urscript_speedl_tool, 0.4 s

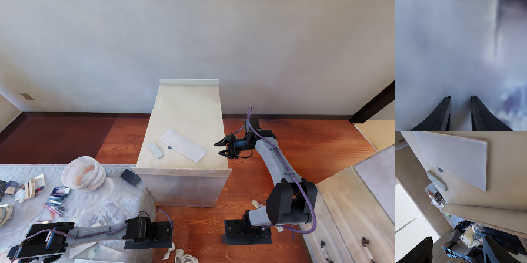R 117 615 390, -79 59 17, 44 74 -50, 44. L -711 1054 -1, -10 99 -5, -49 0 87, 17. Camera 1046, 2 78 63, 100 -2 0

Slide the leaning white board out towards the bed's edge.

speedl(in_tool([0.000, 0.000, 0.000, 0.00, 0.00, 0.00]), a=5) # right
rq_move(127) # right
speedl(in_tool([-0.054, -0.003, -0.007, 0.00, 0.01, 0.00]), a=5) # left
rq_move(204) # left
